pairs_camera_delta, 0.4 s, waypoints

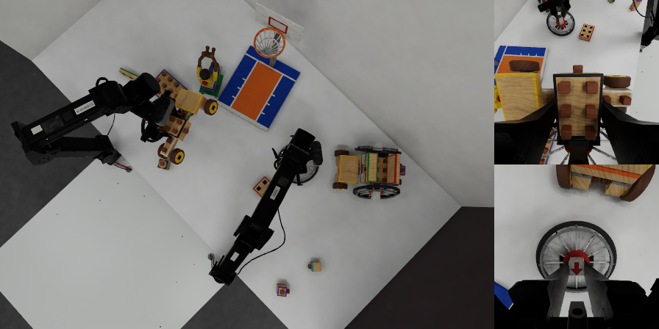R 185 -8 1197, 26 8 96, 9 99 -11, 24. L -234 -122 1059, 54 34 77, -43 90 -10, 63. Camera 1233, 0 -11 -99

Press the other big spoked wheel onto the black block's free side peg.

R: position x=-4 y=-4 z=-15 rotation rx=+0.8 ry=-0.8 rz=+0.2 grip=-24 | L: position x=+0 y=+0 z=+4 rotation rx=+3.1 ry=+1.2 rz=-0.2 grip=-41
